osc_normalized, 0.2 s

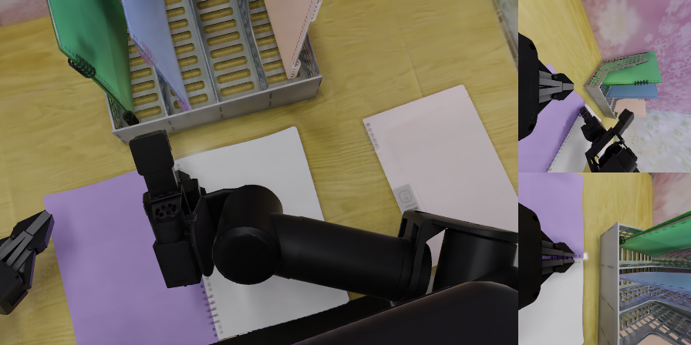R 340 110 23, 55 1 -84, 0 -100 -1, 7. L 315 292 109, 63 -68 -37, -73 -68 0, 0. Camera 154 27 839, 20 -6 -98, -28 -96 0

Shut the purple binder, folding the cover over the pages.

[0.001, 0.002, 0.012, 0.005, -0.003, 0.002, 1.00, 0.000, 0.000, 0.000, 0.000, 0.000, 0.000, 1.00]
